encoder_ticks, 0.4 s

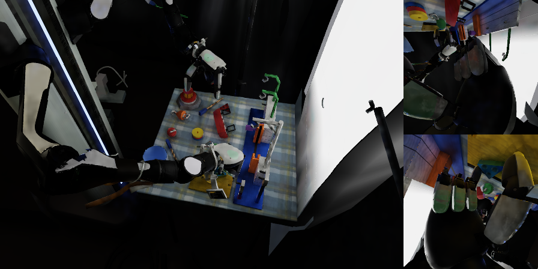R joints -32 -67 77 -74 23 -6, 470 -128 20, -32 30 -90, -67 -74 -1, 45, tips 49 112 70, 59 49 82, 27 85 -4, 45 78 -12, 57 81 -32. L joints 59 -37 42 -14 -47 30, 355 142 119, -13 -93 -36, 99 -15 5, 95, tips 30 -134 75, 36 -13 85, 18 -76 6, 34 -76 -8, 48 -75 -21. Camera 505 -573 815, -13 59 -79, 98 21 0
1686,1281,2921,1202,2308,1977,45,49,112,70,59,49,82,27,85,-4,45,78,-12,57,81,-32,2718,1632,2522,1894,1518,2387,95,30,-134,75,36,-13,85,18,-76,6,34,-76,-8,48,-75,-21

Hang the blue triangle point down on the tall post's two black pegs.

1670,1327,2800,1263,2256,1892,26,49,112,70,59,49,82,27,85,-4,45,78,-12,57,81,-32,2724,1628,2522,1892,1512,2390,95,30,-134,75,36,-13,85,18,-76,6,34,-76,-8,48,-75,-21
